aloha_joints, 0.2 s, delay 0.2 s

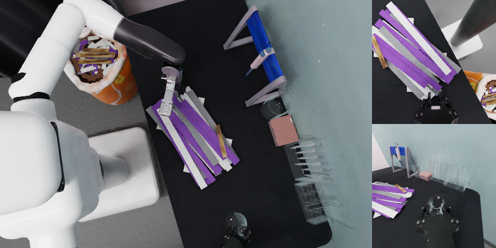R joints -6 56 -6 -84 47 -5 34, 488 -333 139, 78 57 -26, 59 -81 0, 39. L joints -73 58 89 -97 0 14 -72, 380 240 82, -5 -14 -99, -91 41 -2, 27. Camera 347 -67 1154, 4 16 -99, 97 -24 0
[-1.280, 1.014, 1.556, -1.690, 0.004, 0.240, -1.261, 0.39, -0.111, 0.974, -0.103, -1.469, 0.825, -0.079, 0.602, 0.57]

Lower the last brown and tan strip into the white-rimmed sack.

[-1.368, 0.790, 1.629, -1.524, -0.103, 0.448, -1.234, 0.39, -0.111, 0.974, -0.103, -1.469, 0.825, -0.079, 0.602, 0.00]
